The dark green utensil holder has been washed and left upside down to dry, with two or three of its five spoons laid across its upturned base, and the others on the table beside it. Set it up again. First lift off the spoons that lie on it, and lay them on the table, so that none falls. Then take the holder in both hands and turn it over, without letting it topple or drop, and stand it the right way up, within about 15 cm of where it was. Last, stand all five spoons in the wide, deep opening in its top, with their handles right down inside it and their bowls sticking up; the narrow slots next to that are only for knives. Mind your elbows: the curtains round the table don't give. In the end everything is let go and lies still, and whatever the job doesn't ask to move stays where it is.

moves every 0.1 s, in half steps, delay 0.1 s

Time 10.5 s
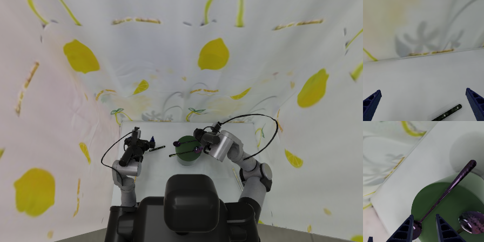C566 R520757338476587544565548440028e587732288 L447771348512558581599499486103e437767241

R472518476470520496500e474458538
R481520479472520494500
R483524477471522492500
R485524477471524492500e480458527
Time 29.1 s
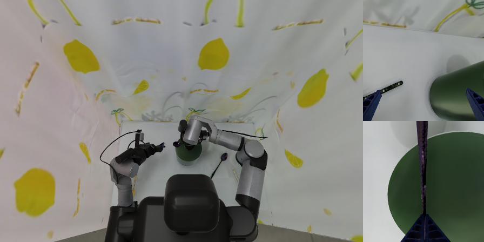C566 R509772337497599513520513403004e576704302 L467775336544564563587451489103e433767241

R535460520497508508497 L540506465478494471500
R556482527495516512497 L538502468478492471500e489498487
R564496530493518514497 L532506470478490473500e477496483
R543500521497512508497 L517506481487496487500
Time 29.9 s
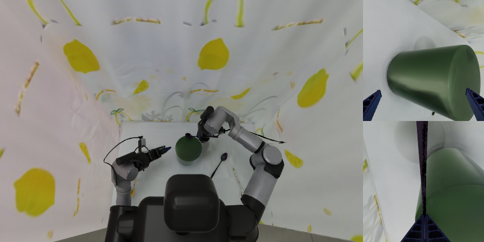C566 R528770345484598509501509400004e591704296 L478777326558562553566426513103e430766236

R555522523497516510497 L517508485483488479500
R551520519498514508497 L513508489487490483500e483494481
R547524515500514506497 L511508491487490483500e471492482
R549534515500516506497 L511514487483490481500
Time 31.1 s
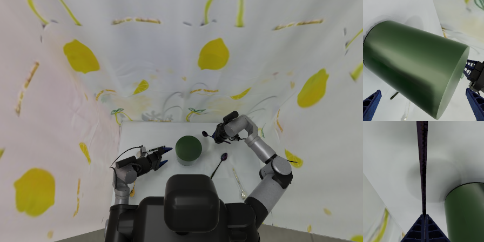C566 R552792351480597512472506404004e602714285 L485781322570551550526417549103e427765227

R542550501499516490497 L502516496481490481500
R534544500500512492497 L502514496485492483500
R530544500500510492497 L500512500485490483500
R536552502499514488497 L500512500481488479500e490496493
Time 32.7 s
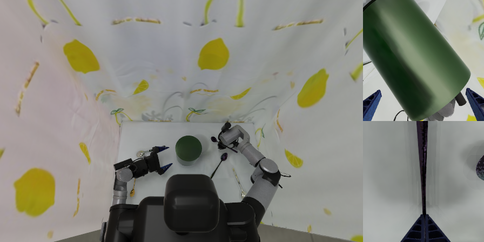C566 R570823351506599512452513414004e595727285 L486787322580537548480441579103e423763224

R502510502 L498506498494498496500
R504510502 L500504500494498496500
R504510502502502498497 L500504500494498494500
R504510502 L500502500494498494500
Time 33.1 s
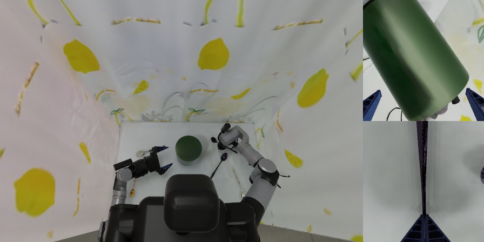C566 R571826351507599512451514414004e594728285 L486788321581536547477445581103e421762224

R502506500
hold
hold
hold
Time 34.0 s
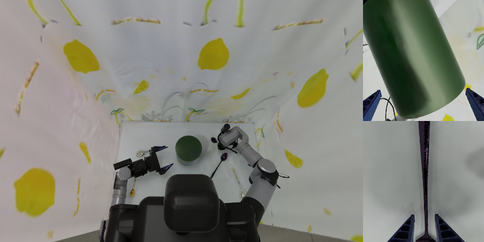C566 R571826351507599513451514414026e595728285 L486789322584532544467464588103e422763226

R494440494496504504500 L500506504475496482500
R496452506 L500504504487496491500
R488468499499506510500 L500504502487496489500e490496505
R481468487495510518500 L498506500479496483500e488496507
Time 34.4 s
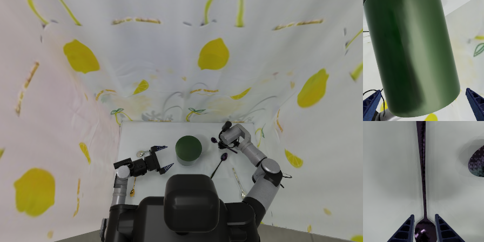C566 R569818349502599510448510415026e598725285 L486789322586528543462480590103e422763228

R481474483493516524500 L496512500475496484500
R477486479492520529500 L498510502475496484500
R475492480492520531500 L498508502475494482500
R477490481494520530500 L500508502475494482500
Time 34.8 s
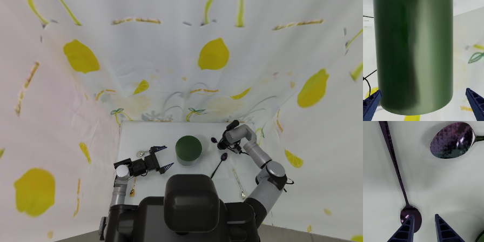C566 R563815345483598504437493423026e602725281 L485791322588525541457503590103e422763229

R479492481494520528500 L500508502475494482500
R477492479492520529500 L500508502477494481500
R475490480492520531500 L498508502477494481500
R479490481494522530500 L498508502475496482500e495498508
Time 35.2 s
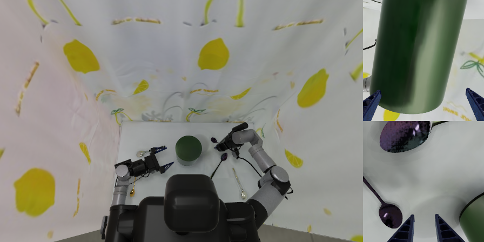C566 R557813340462592502430473433026e605727276 L485792323589520541456525586103e423764231

R479492481494522530500 L498508504475496482500e493498508
R477492481494520530500 L498512502477494483500
R479490483494520528500 L500512502477494481500
R481490483492520529500 L500510502475494482500
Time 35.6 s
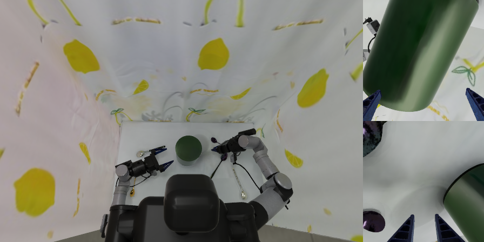C566 R553811336443582505429454446026e608732269 L485793323590514541457545578103e423764232

R479490483494520530500e502534460 L500510502475496482500
R481492485494522530500e497536458 L502510502475496482500
R483492483492522533500 L502512502475496482500
R485492487492520531500 L502512502477496481500
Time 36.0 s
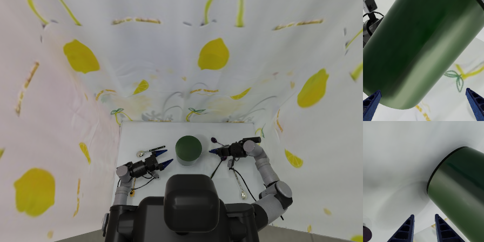C566 R548809332427567511435436459026e608737261 L485795324590509542462564567103e424764233

R489494487492520531500 L502512504475494482500e494498506
R489492489494520530500 L502512504475494482500e492498506
R491494489494520530500 L500514500475496484500
R491492489492520531500 L500514502475496484500
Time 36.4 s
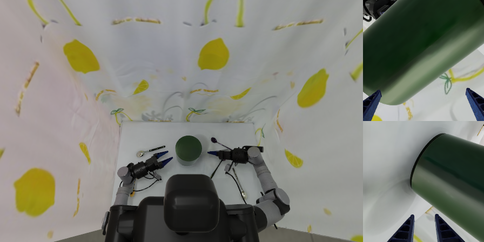C566 R545807330416550519446421471026e606743254 L485797325589504545470580552103e424764234

R493492490492520531500 L502512502475496484500
R491490491492520531500 L502510502475496482500
R491492491492520531500 L502510502475496484500
R493492490492520531500 L504510502473496484500
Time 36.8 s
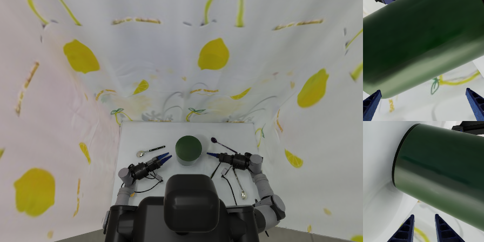C566 R542805328410532529463409483026e602749248 L485799325588501547480591535103e425765235

R496492492492520531500 L504508502473494484500
R493492490492520531500 L502510500475494484500
R498496494495512518500 L502506498485498491500e490496501
R498498494495510514500 L502506500488498493500e488496499
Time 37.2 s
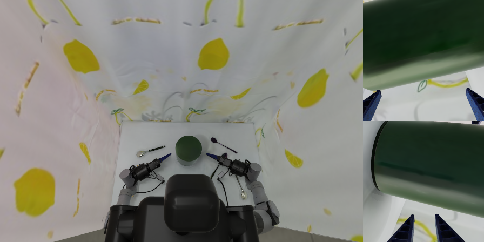C566 R541803326409516539479402492026e597754243 L486800326587499550490598519103e426765234

R498492498495514518500 L500506498483498491500
R496496494495514518500 L502504498483498491500
R498494494493514520500 L500504498483496491500
R496492494491516523500 L500502500479496489500
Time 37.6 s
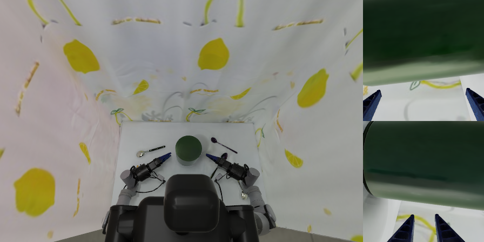C566 R540802326412505547492400497026e593757239 L486801326586500552496600507103e425765233

R496494494493514518500 L502502498483496491500
R498496498498508508500 L500502498494498496500
hold
hold
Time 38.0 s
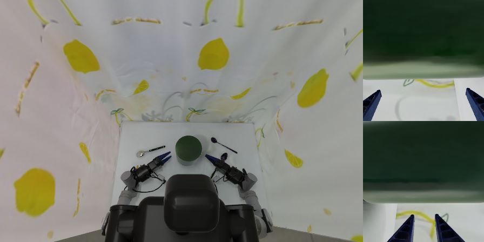C566 R539801325415500553500400500026e590758236 L486801326585500553500600500103e425765232

hold
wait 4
R487502509500500500474 L512502507500504500479
R473506518500498500474 L523504515500506500479
R463504522500498500487 L527504520500506500488
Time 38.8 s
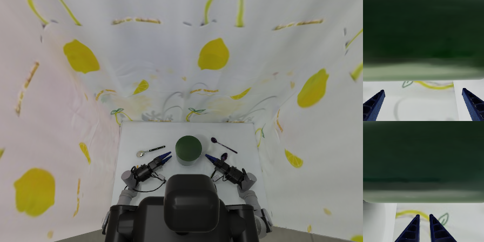C566 R537801326415500553500400500000e589759236 L488801328586500552500600500085e425765234

R465506522 L527508520500506500500
R469502512 L525504512
R474500504 L522502503
R478498497500496500500 L520498497500502500500
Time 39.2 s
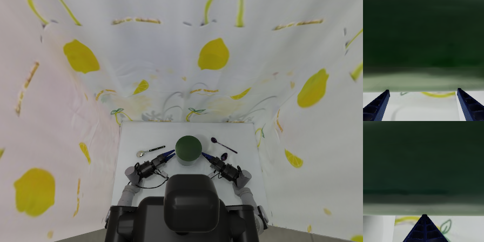C566 R531802329415500553500400500000e587760239 L493802330587500549500600500083e427765239

R482496495500496502500 L520494495
R480494493502494502500 L521492491502506498500e492498506
R473492492502492502500 L525490486502508498500e493498508
R473470490502492502500 L525468488502508498500
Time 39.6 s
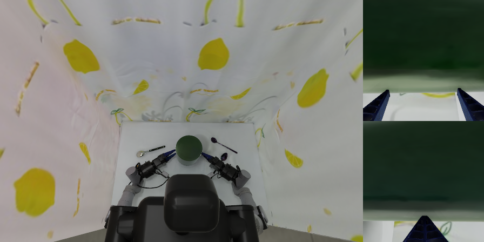C566 R531802330415500553500400500000e587760238 L493802331587500550500600499083e426765239

R475448490502494502500 L523446489502508498500
R475436484512490503500 L525436482514510497500
R477440479520484503500 L527438478522512499500
R477450479530480502500 L525448478528516498500
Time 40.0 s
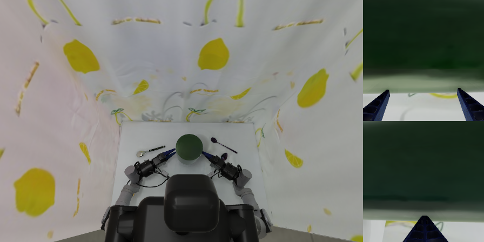C566 R531794329414498551499400495000e589759236 L494794330587498548500600505083e424764238

R475458484536478502500 L525456480536518498500
R475466488536480500500 L525466486536518498500
R477468489536480500500 L527470486536518498500
R477472487534478498500 L525472486536516498500
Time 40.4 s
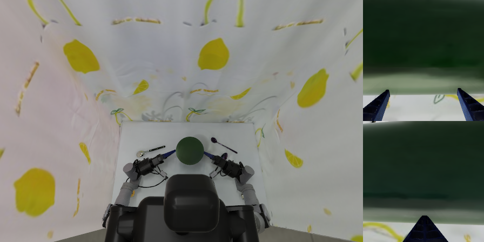C566 R531788328409489541498405470000e589759244 L494788329591488539500595530083e425764243

R477474487534478496500 L525474486534516500500
R477476487536480496500 L525474486534516500500
R477476487536480496500 L527476486536516502500
R477478489534480494500 L527478488534516502500
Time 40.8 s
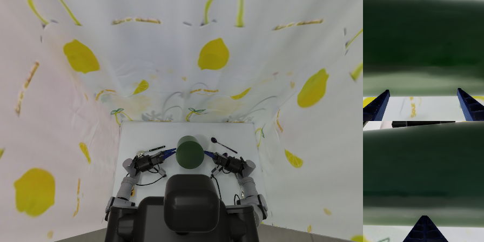C566 R531784327405485528498415447000e587757255 L494784328594481528501585552083e427763252

R477480491534480492500 L527480488534516504500
R479482491534482492500 L529482488534516504500
R479484491534482492500 L529484488536516504500
R479486491533482490500 L529484488536514506500
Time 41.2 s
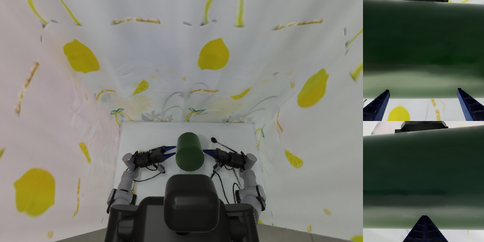C566 R531781327402486517498430428000e586753265 L494781328596479517502570571083e428760261

R480484493533484488500 L531484490534512506500e508484540
R480484493533486488500 L531486490535512508500
R480484495535486490500 L531488488535514508500
R480480497537484490500e498482528 L529492488535512508500
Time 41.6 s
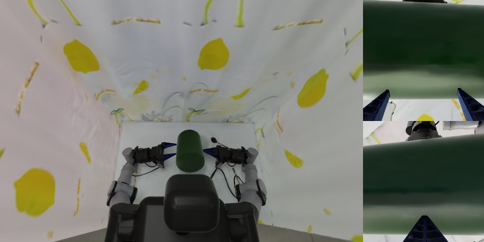C566 R532780326400494508496450414000e587750270 L495778328598481508503550587083e428756269

R480482499535486490500 L531492490535510508500
R482486499533488488500 L532492492535510508500
R480488499535490488500 L532488496535508508500
R482486499535490488500 L534488498535508508500
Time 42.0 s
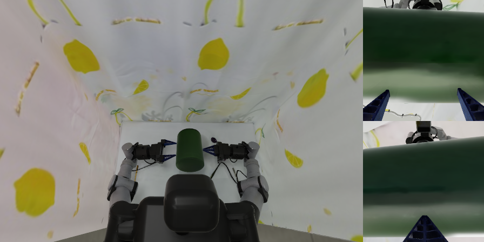C566 R532778327400503502497473404000e589747272 L495778328599486502502528596083e429753274

R484488497535492488500 L534488496537508508500
R484486499535492488500 L536488498535506508500
R484488499535494488500 L536488498537504508500
R482486497522494497500 L534488496522504503500
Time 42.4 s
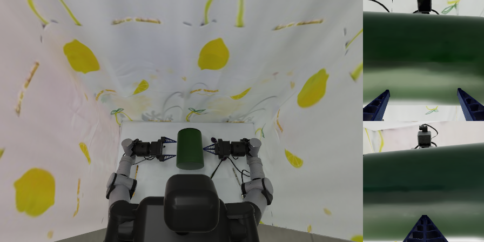C566 R532777328401515502497497400000e593746270 L495778329600494498502504600083e428752276

R480488493506494504500e504494504 L532488494508504500500
R480490495502494504500e500494508 L532490494
R478496493500494502500 L530488492502504498500
R476492493500494504500 L528488494502506498500
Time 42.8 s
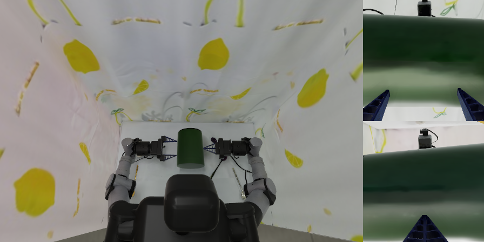C566 R533777328401515503497499400000e595745270 L496778329600495498502502600083e427752275

R476490493500494504500 L528488494502506496500e508500505
R476490493502494504500 L528490494502504496500
R476488493502494504500 L528494492
R476488493502494504500 L528492492
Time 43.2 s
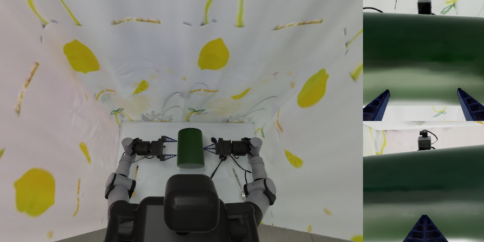C566 R533777328401515502497499400000e595745270 L496777329600494498502502600083e427751276

R476488493502494504500 L528492492
R476488493502494504500 L528492494
R476488493502494504500 L528492494
R476490493502494504500 L528490494
R476490493502494504500 L528490494
R478490497516496497500 L528490496516504503500
R478488499530496492500 L528490498530504506500
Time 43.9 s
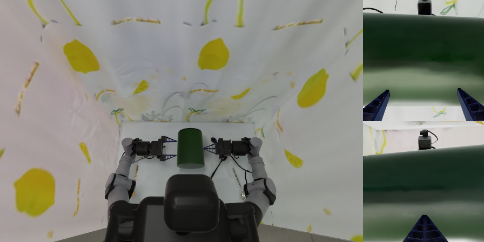C566 R533778329402518503497503400000e596745269 L496778329600496498502498600083e426752275

R478486499536494492500 L530488498536502506500
R480486499533496490500 L530490500536500506500
R480488499533496490500 L530490500536500506500
R482488499536496492500 L530488500536500506500
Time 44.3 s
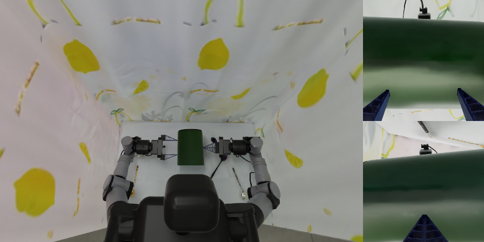C566 R534778331404527509498527404000e600744264 L496779331600504500501473596083e423752273

R480488499536498492500 L528490500536500506500
R480490499536498492500 L528490500536498506500
R478490499536498494500 L526492500536498506500
R478490499534500494500 L524492501536498504500
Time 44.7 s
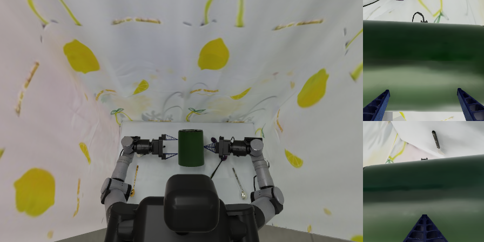C566 R534780333408533520500551414000e602745258 L497780333599511506500450587083e421754269

R478490499534500494500 L524492503536498504500
R478492497534500496500 L524494503534496504500
R478494499534502496500 L524496501534494504500
R478498499534502496500 L522498501534494502500
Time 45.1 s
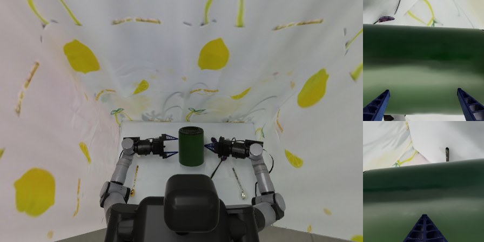C566 R535782336412535533501570429000e602747252 L498782335598515515500430572083e420756265

R478498501534504498500 L522498501534496502500
R478500503534504498500 L522498503534494502500
R478502503534504498500 L524500503536492502500
R478502503534504500500 L524502503536492502500
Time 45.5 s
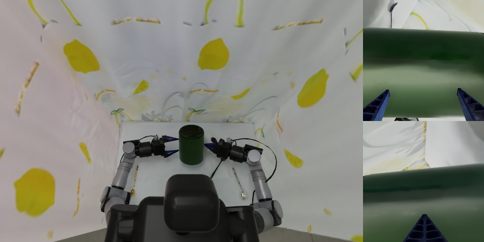C566 R536784339417530547502586449000e599752245 L498785338595514526499414551083e422759260

R478506503534504502500 L522504503534494502500
R478508505534506502500 L522504503534492502500
R478510505532508502500 L524508505534492500500
R478510505532506504500 L524508503534492500500
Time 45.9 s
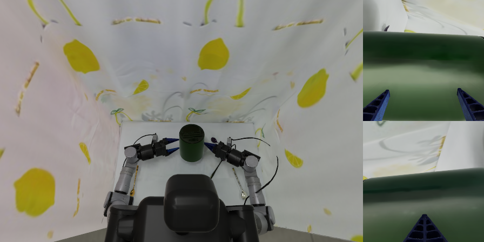C566 R536788342422519560503596473000e591758240 L499788340592510537499404528083e426762255

R476514505532504506500 L524512505532492500500
R476516505532504506500 L522514505532492498500
R475524510528504506500 L523524511528492496500
R477534513522502505500 L525532514522494497500
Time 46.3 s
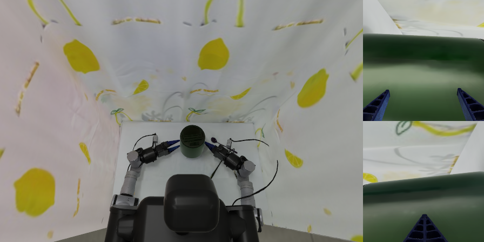C566 R537793346428504569501600496000e582762241 L500794343588502547500400505083e432764254

R474530506510496505500 L523526509512500497500
R472520498502492506500 L522516499
R471514492502492504500 L520510495e501492520
R473510492502492504500 L522506495e499494518
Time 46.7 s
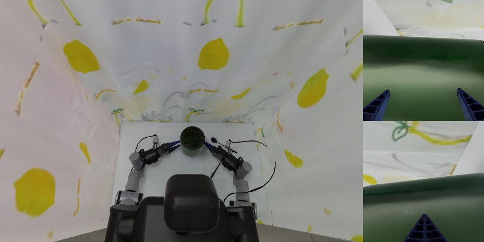C566 R538800348429500571500600501000e577763247 L500800345587500549500400500083e436763259

R471510490500492502500 L520504493
R473506492500492502500 L520500493
R475508490500494502500 L518504493
R475510490500494502500 L514508493500502500500
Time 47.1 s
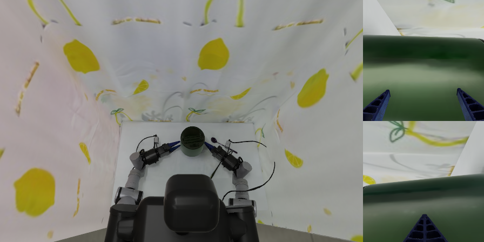C566 R538801348430499571500600501000e577762250 L500802345588499548499400499082e436762262

R481510489e506496508 L510508495e498498502
R487510491498496500500e510496505 L504506496498500500500
R500512494498498496500 L496508498498500502500
R510508497498502498500 L486508503498498502500
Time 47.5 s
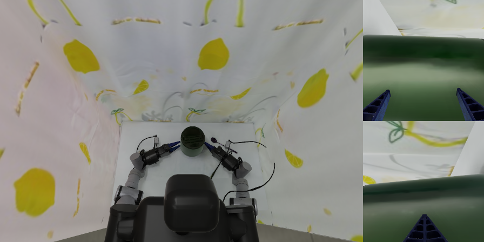C566 R538802348430499571500600501000e578762250 L500803345587500549499400500082e435762262

R515502491 L480502493
R517496487498500500500 L477494487
R515492487 L483494483
R511492489502498500500 L487494487
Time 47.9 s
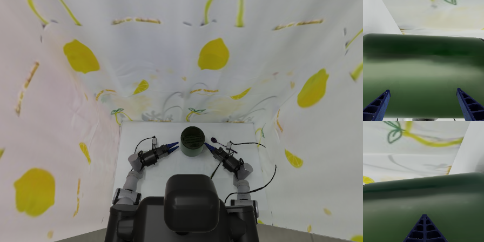C566 R540802346430500571500600500000e579762248 L497802343587500550500400501082e433762259

R509496489 L489496491e482498493
R509496491 L490498493500502500500e482496497
R509496491 L491500489
R507494492500498500500 L491498491
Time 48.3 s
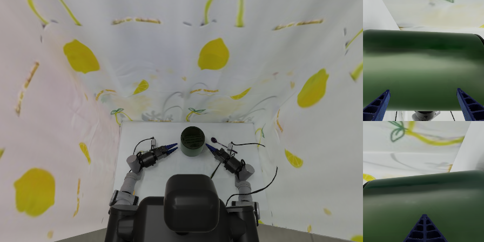C566 R542801344430500571500600500000e581762247 L495801341587500549499400501082e430763256

R507496492 L489496491
R506498496 L494498496
L496502500
hold
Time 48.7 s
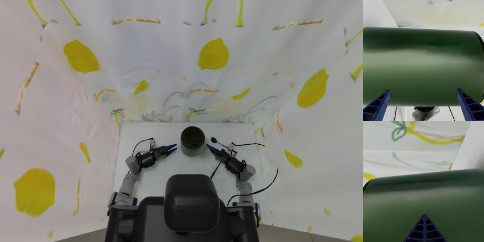C566 R543801343429500571500600500000e581762246 L495801340587500549499400501082e429763255

hold
hold
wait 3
R516502475501502488527 L482500473511496509460
R533504450503504476527 L469500448519492517460
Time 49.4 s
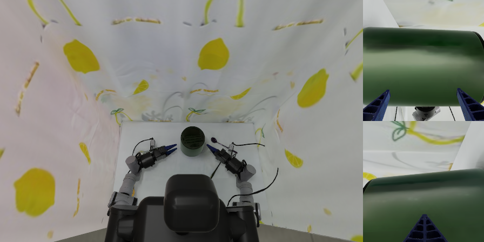C566 R544801342429501571503600501008e583761242 L494801339587501550502400497069e427763251

R531506448501504478519 L471502448515492515460
R529504452501504478500 L473496450515492515478
R537506446500506474500 L466496444517490519490
R531506454501504478500 L469502452513490515500
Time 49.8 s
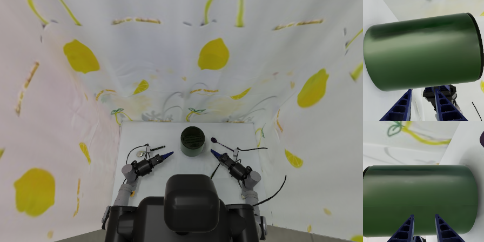C566 R551802331433514573521598501027e586760228 L487802327583506556516402486028e423763235

R529506456501504478500 L469500454511490517500
R537506452500506474500 L463502446511486521500
R531508458499504478500 L469502454509490517500
R530506460499502478500 L469502456505488518500
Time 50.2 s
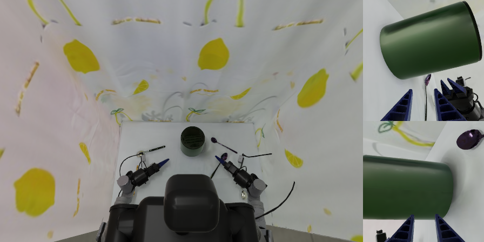C566 R558804322438524575536593500027e589755215 L481802317577512562530406481028e421760218

R535506454498504472500 L461504452505486524500
R528506462497504480500 L469504458503490518500
R528504462497502478500 L468504462501488520500e510472437
R537508456496502470500 L457508455500484528500e513462425
